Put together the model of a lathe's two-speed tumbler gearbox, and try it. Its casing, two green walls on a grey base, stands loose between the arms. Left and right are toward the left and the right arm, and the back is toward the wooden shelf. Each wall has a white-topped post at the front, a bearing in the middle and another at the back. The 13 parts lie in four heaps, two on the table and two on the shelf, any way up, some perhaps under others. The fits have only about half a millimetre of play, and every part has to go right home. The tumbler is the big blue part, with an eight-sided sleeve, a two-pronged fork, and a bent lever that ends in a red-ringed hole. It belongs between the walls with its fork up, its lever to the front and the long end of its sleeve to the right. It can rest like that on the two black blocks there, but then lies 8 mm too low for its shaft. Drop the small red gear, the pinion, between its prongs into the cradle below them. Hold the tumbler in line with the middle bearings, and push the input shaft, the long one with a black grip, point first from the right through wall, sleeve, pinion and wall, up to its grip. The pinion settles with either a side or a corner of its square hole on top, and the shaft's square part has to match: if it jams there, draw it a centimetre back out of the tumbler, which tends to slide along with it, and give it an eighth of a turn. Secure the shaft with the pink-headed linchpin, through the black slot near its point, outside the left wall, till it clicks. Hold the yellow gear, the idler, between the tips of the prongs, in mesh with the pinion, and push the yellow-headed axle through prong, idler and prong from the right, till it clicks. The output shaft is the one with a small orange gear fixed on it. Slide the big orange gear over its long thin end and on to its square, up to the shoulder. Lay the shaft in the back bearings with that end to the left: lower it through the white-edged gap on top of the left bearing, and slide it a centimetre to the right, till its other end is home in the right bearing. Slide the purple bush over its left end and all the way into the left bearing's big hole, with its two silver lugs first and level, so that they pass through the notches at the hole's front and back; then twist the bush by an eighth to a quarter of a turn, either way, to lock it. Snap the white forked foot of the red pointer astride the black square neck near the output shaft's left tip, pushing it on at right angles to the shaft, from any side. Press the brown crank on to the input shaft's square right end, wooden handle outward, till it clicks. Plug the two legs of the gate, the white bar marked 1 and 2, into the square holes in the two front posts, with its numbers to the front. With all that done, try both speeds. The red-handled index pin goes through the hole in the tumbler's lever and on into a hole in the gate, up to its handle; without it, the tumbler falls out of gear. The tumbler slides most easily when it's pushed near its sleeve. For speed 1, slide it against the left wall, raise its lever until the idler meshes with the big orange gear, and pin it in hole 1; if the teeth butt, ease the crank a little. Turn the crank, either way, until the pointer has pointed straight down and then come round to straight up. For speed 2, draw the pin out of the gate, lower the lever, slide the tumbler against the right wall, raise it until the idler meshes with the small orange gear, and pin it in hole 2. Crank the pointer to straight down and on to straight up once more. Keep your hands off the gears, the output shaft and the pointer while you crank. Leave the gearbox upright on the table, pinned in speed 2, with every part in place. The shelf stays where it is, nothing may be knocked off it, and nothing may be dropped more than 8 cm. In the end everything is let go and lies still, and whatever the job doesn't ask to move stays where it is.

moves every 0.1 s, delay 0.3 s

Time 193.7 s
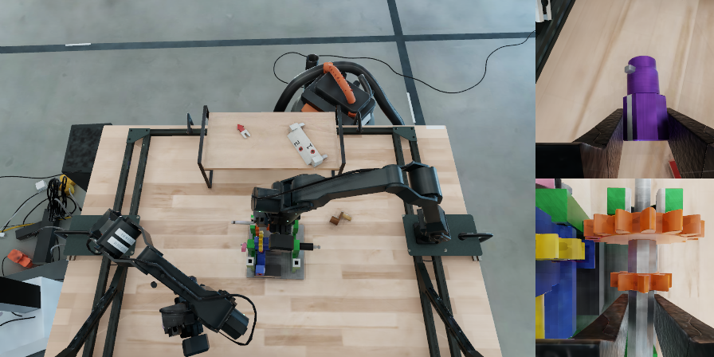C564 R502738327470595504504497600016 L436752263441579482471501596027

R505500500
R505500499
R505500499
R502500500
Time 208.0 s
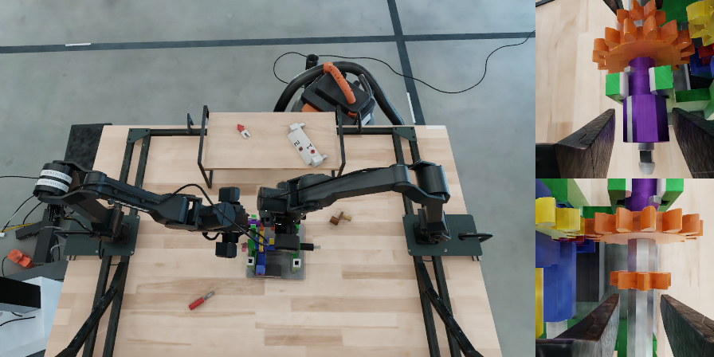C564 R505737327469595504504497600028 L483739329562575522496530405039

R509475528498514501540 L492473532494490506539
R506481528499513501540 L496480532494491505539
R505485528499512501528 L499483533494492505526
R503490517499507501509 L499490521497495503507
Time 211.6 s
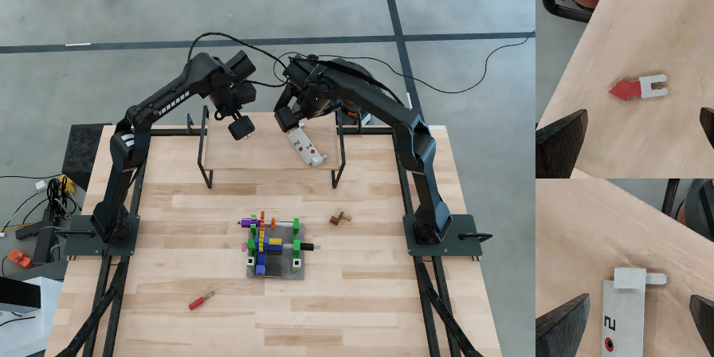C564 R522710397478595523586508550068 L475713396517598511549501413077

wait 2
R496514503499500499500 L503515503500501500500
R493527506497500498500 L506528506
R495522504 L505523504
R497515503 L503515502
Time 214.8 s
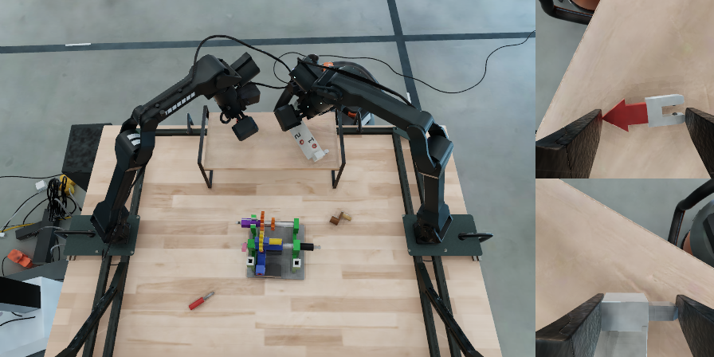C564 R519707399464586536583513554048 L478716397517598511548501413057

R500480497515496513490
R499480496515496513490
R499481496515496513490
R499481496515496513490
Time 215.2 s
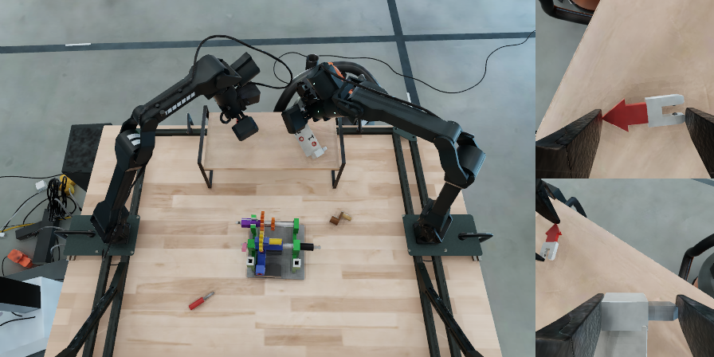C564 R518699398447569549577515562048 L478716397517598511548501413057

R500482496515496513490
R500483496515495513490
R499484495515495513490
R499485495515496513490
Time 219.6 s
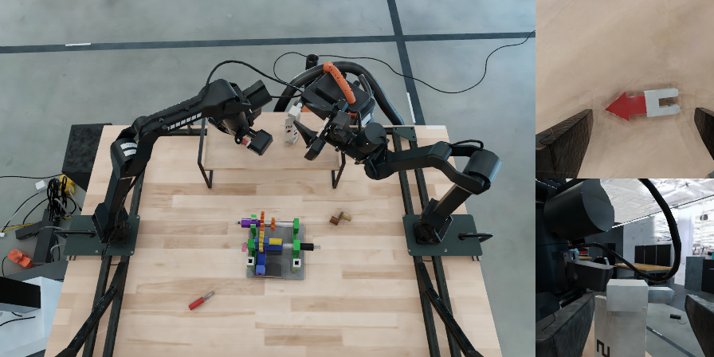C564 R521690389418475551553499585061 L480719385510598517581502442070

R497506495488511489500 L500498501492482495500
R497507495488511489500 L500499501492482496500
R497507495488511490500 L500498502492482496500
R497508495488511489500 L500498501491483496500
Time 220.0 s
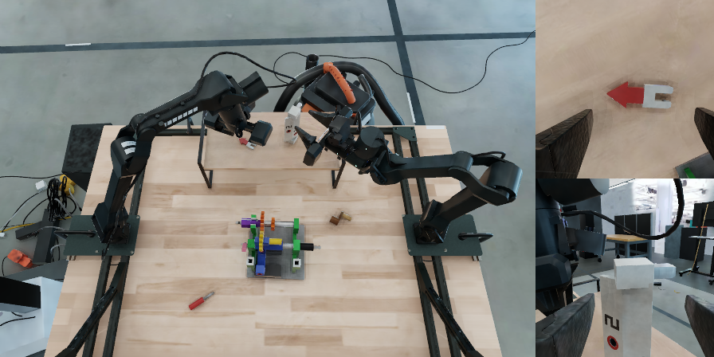C564 R521694386424498565565502576061 L480717385514599509593490464070

R497507494488511489500 L500498502491483496500
R497507494488511489500 L500498501491482496500
R497508495488511489500 L500499501491482496500
R497507495488511489500 L499498501491483497500
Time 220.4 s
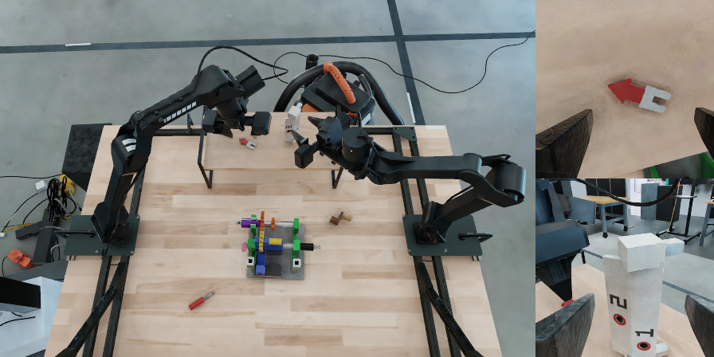C564 R520697384435518574575503566061 L480716386517599503598484486070

R497507495488511489506 L499498502491483497500
R498506495489510490506 L500498502492484497500
R499504497493507494500 L501500501494489498500
R500500499497503498500 L500499501494489499500
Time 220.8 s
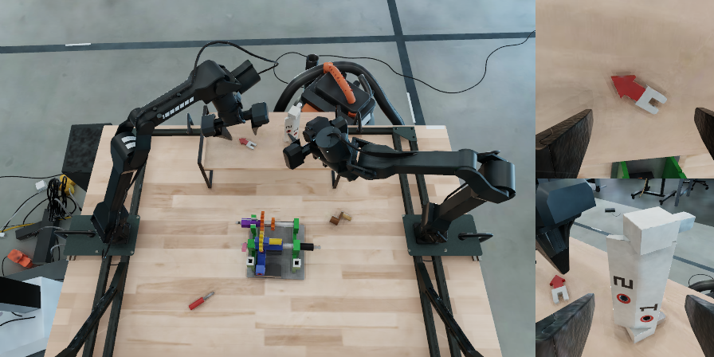C564 R519700382454542578586499551063 L480716386521598495597480516070

R499500500 L500498501492486498500
L500498501490483498500
L500499502489482498500
L500499502490483498500
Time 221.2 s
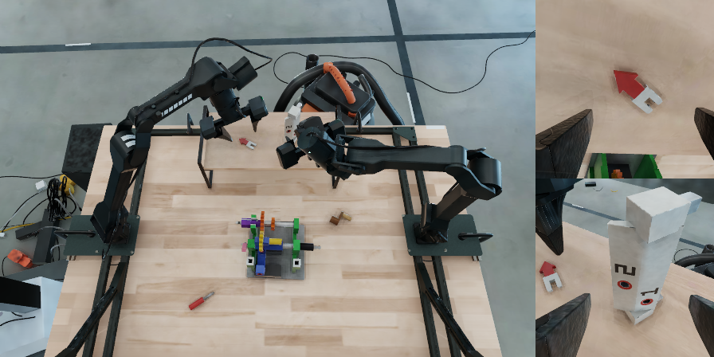C564 R519701381461549578589498546067 L480715386524597491593480531070

L500499501490483499500
L499499501489483499500
L500497501489483499500
L500498502489483499470
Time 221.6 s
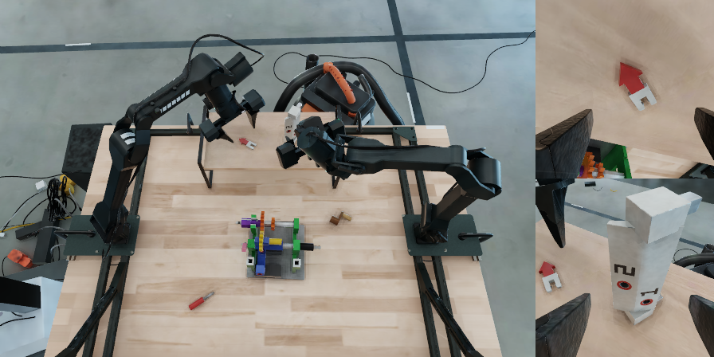C564 R519701381461549578589498546067 L480715387530594484580485558070

L500498501489483499470
L500499501489484499480
L500499501489484499500
L500499501493490500500
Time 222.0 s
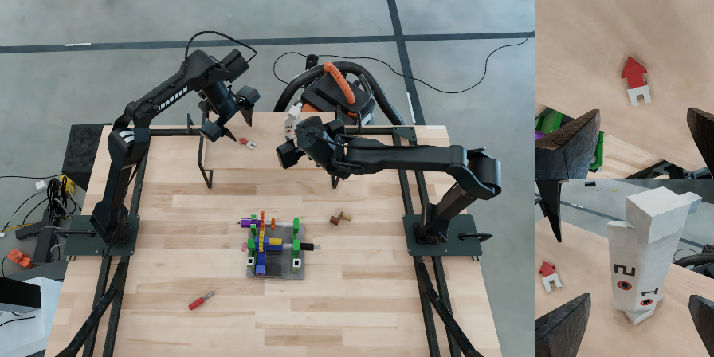C564 R519701381461549578589497546067 L480714387535591478564495577043

L500500500497496500500
hold
hold
hold
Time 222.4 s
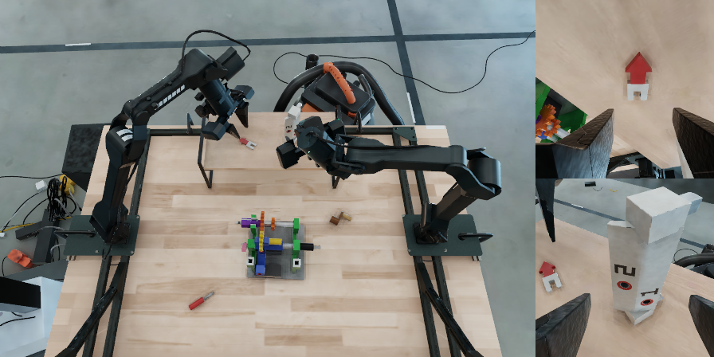C564 R519701381461549578589498546067 L480713387539589474551503586040

hold
R495506512501500501500 L505513497
R490512523501501501500 L511525494
R493510518 L509521494
R495507511 L506513496
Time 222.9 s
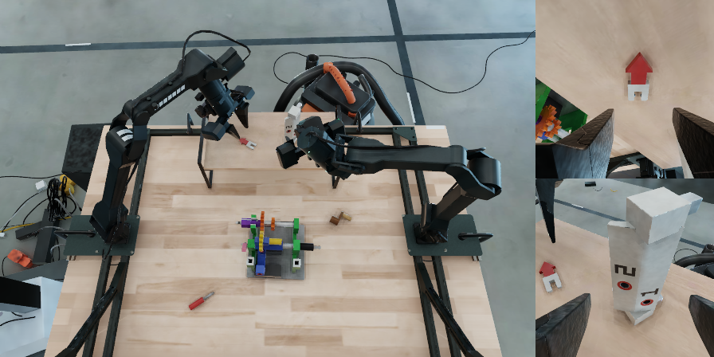C564 R518701382461549578589498546067 L480714387539589474551502586040

R494507511 L505512498
R495506510 L505512497
R497503506 L504508499
R498502502500500500468 L501505499500500500469
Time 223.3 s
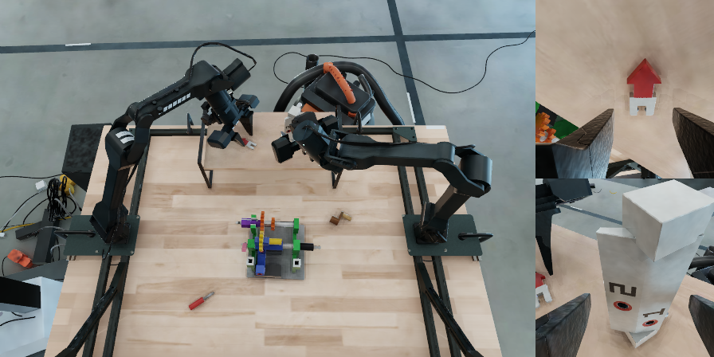C564 R515706389462548579589498545067 L484722385539588474551502586040

R499502502500500500468 L500504500500500500469
R500501501500500500479 L500501500500500500480
R501501501500500500488 L500500500500500500490
R500501500500500500488 L500501500500500500490
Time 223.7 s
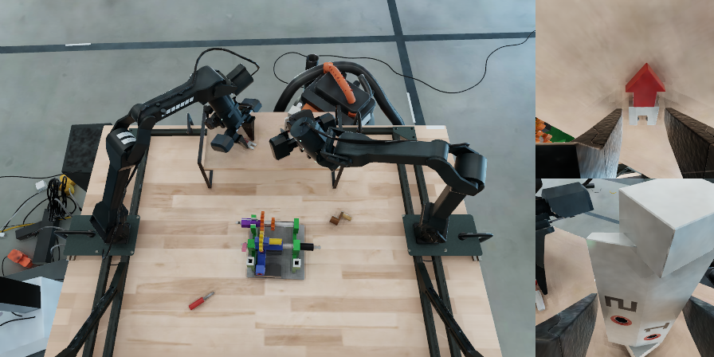C564 R514707391461548579589498545048 L485724384539588474552502586019

R500500500500500500488 L500501500500500500490
R501493500 L500492500
R501484500 L500484500
R500477500 L500478500
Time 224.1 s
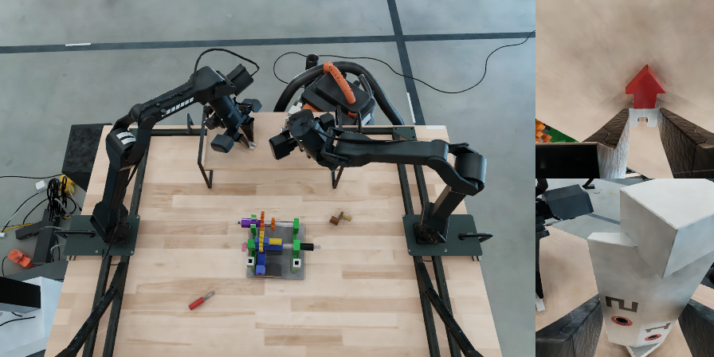C564 R514707391461548579589499545048 L485724384539588474552502586019

R500475500 L499477500
R500484499 L500486500
R501494500 L500495500
hold
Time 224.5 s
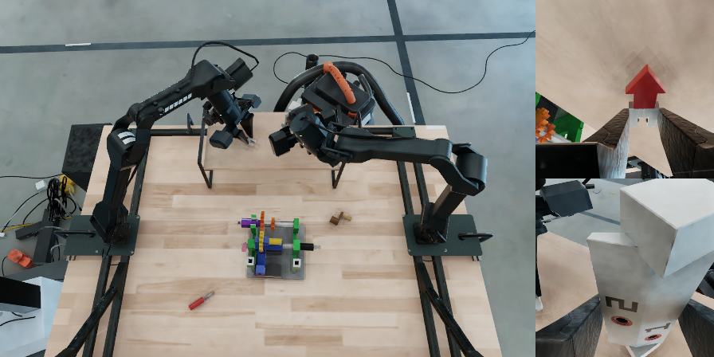C564 R514700391461549578589498545048 L485717384539588474551502586019

hold
hold
hold
hold
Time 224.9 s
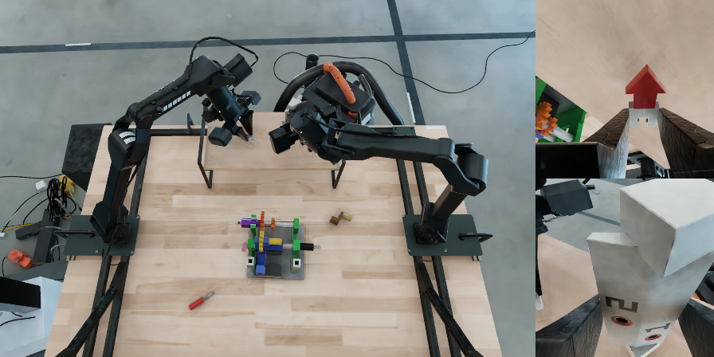C564 R514699391461549578589498545048 L485716384539588474551502586019

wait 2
R499500496503496494490 L499498492506505497490
R498498491505492487490 L498496484511509495490
R498499488506490483490 L497496478513512493490
R498499488506490484490 L497496477513512492490
R498499488507490484490 L496498475513511492490
R498499488507490484490 L496498475513510492490
R498499487507490484490 L496500473513510492490
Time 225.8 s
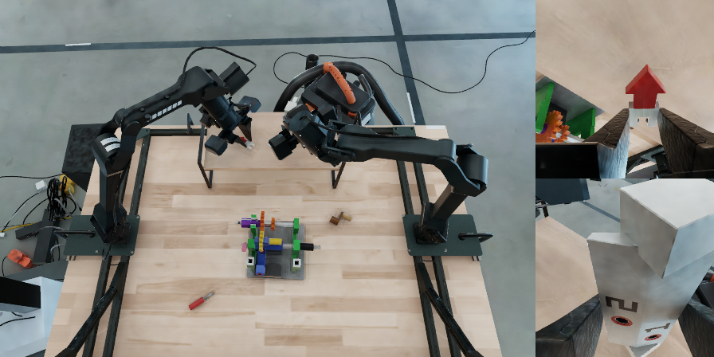C564 R514698387461550577582481553048 L484715378543588481561487578019

R498500487506489484490 L496500472513510492490
R498500487507489483490 L496502471513511491490
R497499487507489484490 L496503470512511491490
R497500486507489484490 L496505469512510490490
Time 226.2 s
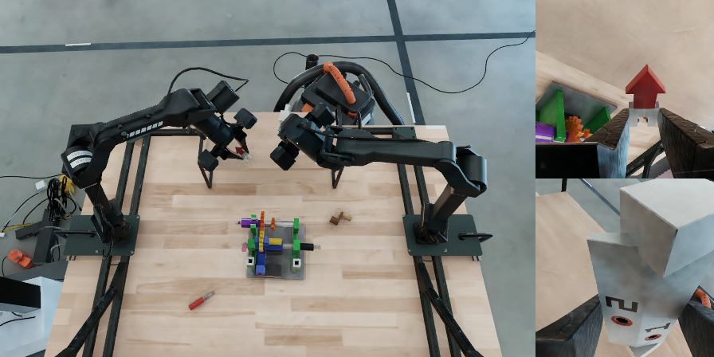C564 R513697383461551576568460562048 L482714367551585490569467564019

R498500486507490484490 L496505468512510490490
R497500486507490484490 L496508468512509489490
R497500486507489485490 L496509469512509489490
R498501486507489485490 L496513469511509489490
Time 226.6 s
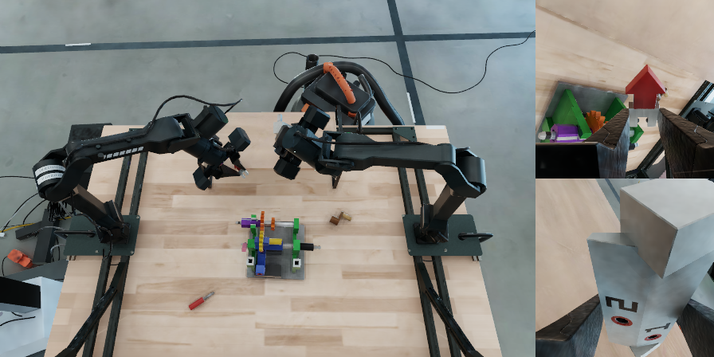C564 R512697377460553575547441566048 L481715355561579495572448547019

R498500486507489485490 L496514469511509488490
R498500486507489484490 L497509481525521493490
R497500486507489484490 L499502494539531497490
R497501486507489484490 L501497502547536499490
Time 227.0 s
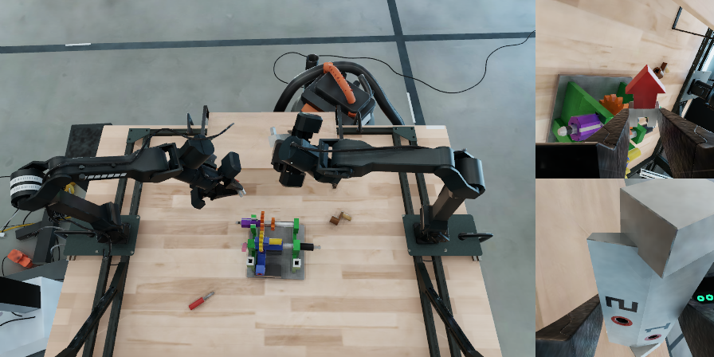C564 R511696371460555574520427565048 L479720341574568498566429525019

R497501486507489485490 L501499500547537499490
R498501485507489485490 L500499500546537499490
R498501485508489485490 L500499500546537500490
R498502485508489485490 L500500500546537500490
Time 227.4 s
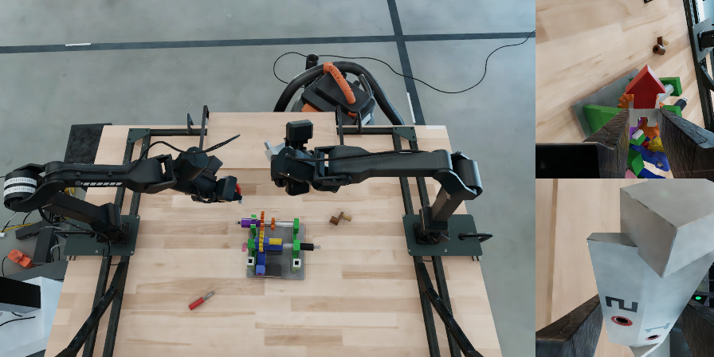C564 R509697366461556573497420560048 L479721340575566500561430462019

R497502485508489485490 L500499500546536500490
R497502485507489485490 L499508489532525495490
R498502485507489486490 L498517476518514489490
R498502490505492490490 L497515481506505491490
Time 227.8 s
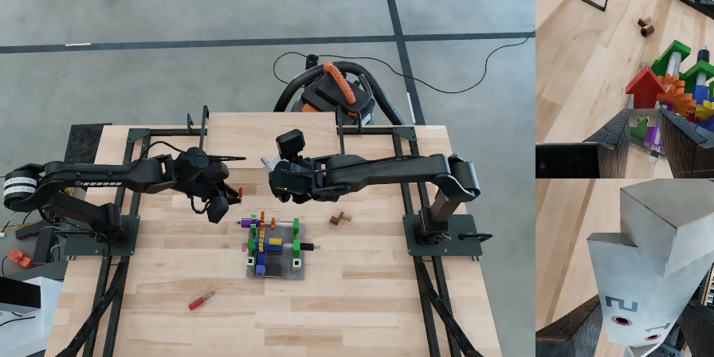C564 R508697360461557572471418549048 L479721340576565500523473407019

R498501492504494492490 L498514484505504492490
R498502493504495492490 L499514487506504492490
R499501492504494492490 L498517484506505492490
R499502493503495493490 L499512489505503494490
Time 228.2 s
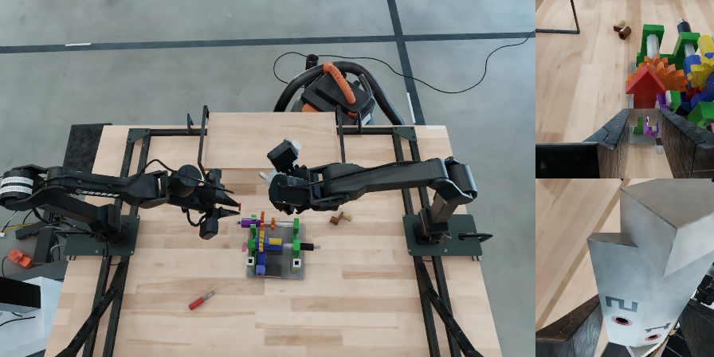C564 R508698355460558572452421537048 L478726333583556499502495400019

R499501491504494492490 L499507494502502497490
R498502490505493491490
R498502490505493491490
R499502495503496494490
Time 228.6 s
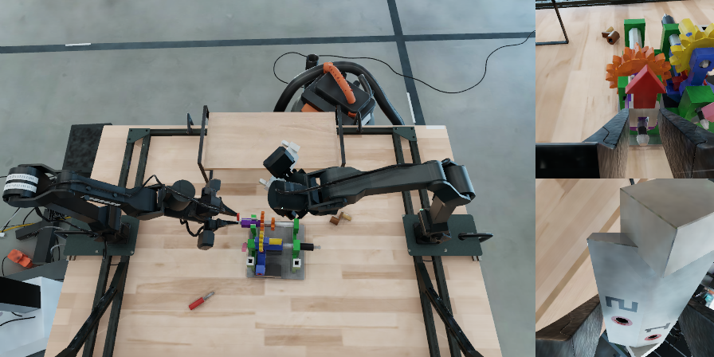C564 R507698352461558571442424530048 L478731328588548498496502400019

R500502496503496495490
R499501496503496496490
R499501495503496495490
R499501495502497495490
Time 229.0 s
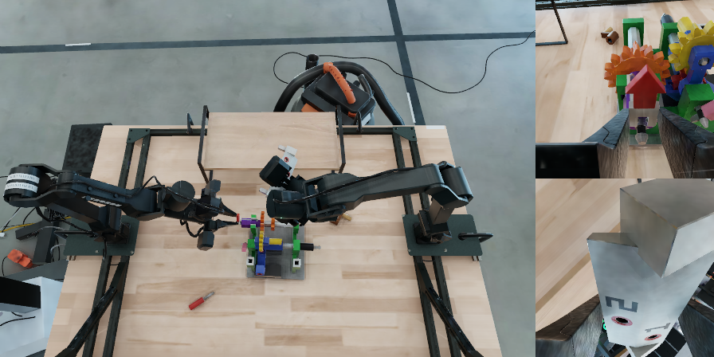C564 R507699349461558571432429521048 L477732328588548498496502400019

R499501495502497495490
R499501495503496495490
R499501497502497497490
hold
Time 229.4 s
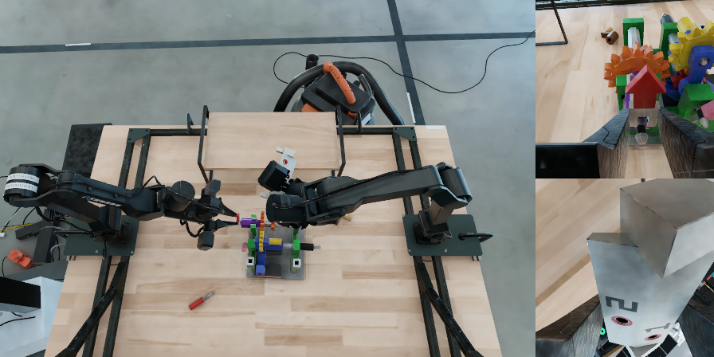C564 R506699347461559571427434515048 L477732328588548498496502400019

hold
hold
hold
R499502493503496494490
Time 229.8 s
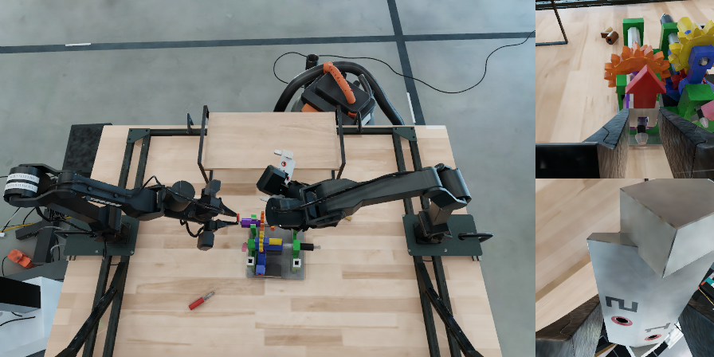C564 R506699346461558571424436511048 L477732328588548498496502400019

R498504487506491488490
R497504484508488486490
R497504485508488486490
R498504485509489486490
R498504485509489485490
R497505485509489485490
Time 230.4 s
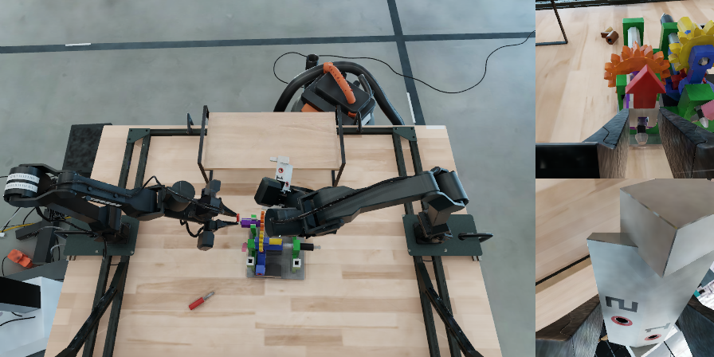C564 R505701340461559571414449495048 L477732328588548498496502400019

R497505485508489486490
R497504485508489486490
R497505485509488486490
R497505485509488486490
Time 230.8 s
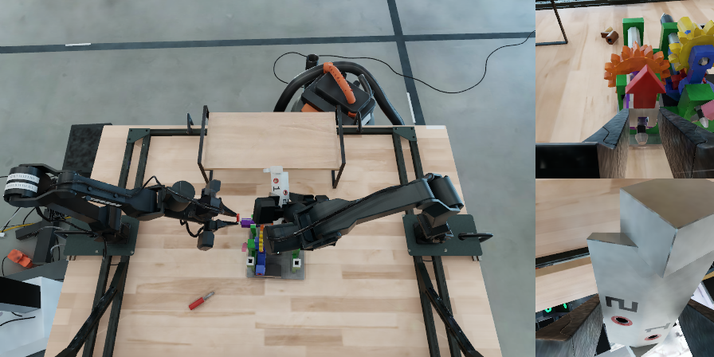C564 R504703335461558571409466478048 L477732328588548498496502400019

R498507486509489486490
R498507486509489485490
R497507486509489486490
R497507486509489486490
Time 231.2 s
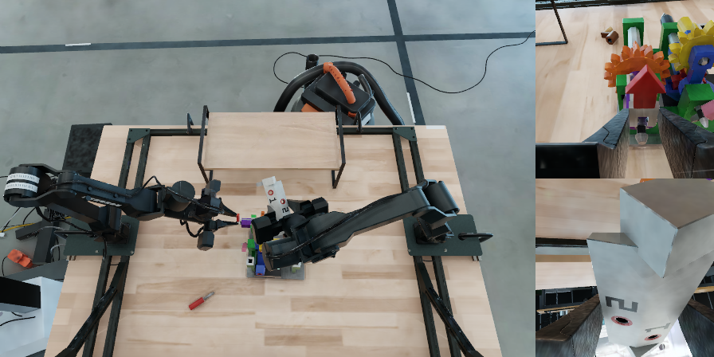C564 R503705329461558572409490459048 L477732328588548498496502400019

R497507486509489486490
R497508486510489486490
R497508486510488486490
R498508487510489486490
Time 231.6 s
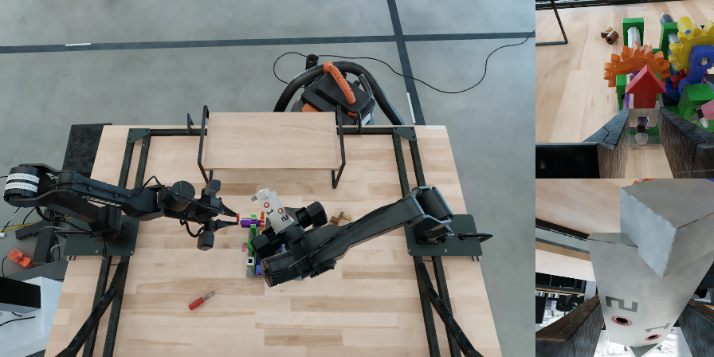C564 R503708324461557572416510447048 L477732328588548498496502400019

R498509487509489486490
R498509487510489486490
R497509487510489486490
R497509487510489486490
